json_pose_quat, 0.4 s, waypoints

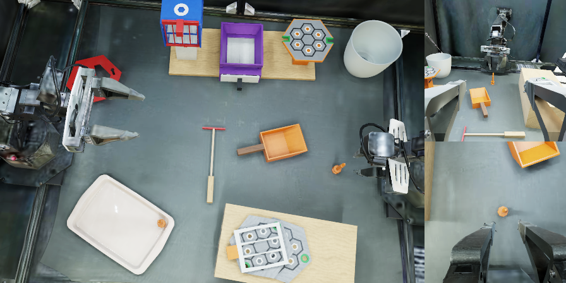R 15 -294 82, 1 53 -85, 100 1 2, 25. L 9 177 272, 2 -100 -3, -100 -2 6, 65. Camera -225 24 916, 29 2 -96, 10 -99 1
{"right": {"position": [0.015, -0.294, 0.082], "rotation": [0.189, -0.675, -0.685, -0.198], "gripper": 0.025}, "left": {"position": [0.009, 0.177, 0.272], "rotation": [0.503, 0.529, -0.487, 0.480], "gripper": 0.065}}

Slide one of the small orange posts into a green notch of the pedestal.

{"right": {"position": [0.015, -0.295, 0.077], "rotation": [0.183, -0.680, -0.684, -0.187], "gripper": 0.024}}
